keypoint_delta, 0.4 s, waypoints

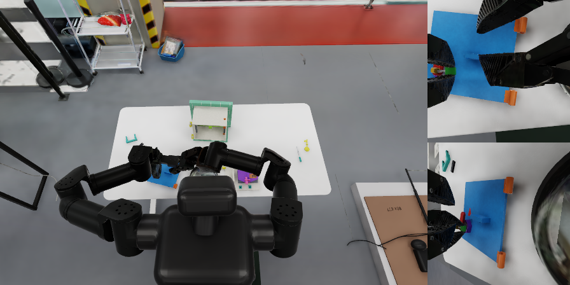R -232 1167 508, -70 71 7, -10 1 -100, 26. L -297 1207 485, -1 100 0, -12 0 -99, 11. Camera 1256, -1 87 49, 100 1 0

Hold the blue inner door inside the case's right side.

R501500500498500504498500495 L505501498495499511496500489
